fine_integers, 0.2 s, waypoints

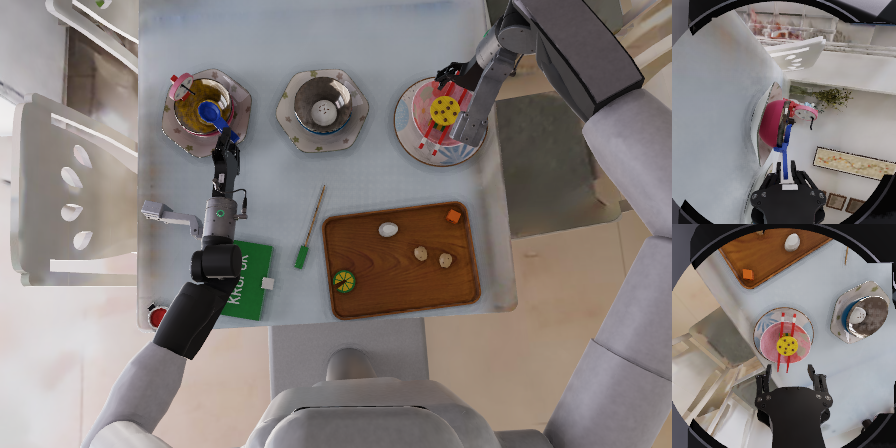R 558 -222 185, 7 7 -100, 42 90 9, 67. L 533 219 86, 98 -10 -16, 17 14 98, 18. Camera 201 25 1012, 15 -1 -99, -6 -100 0
55785,-22201,18499,6753,30083,1281,6747,53302,21853,8582,12591,13324,9562,1826

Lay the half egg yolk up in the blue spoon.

53052,-20502,17541,5782,30322,1155,6709,51571,22052,8758,12599,13350,9546,1860
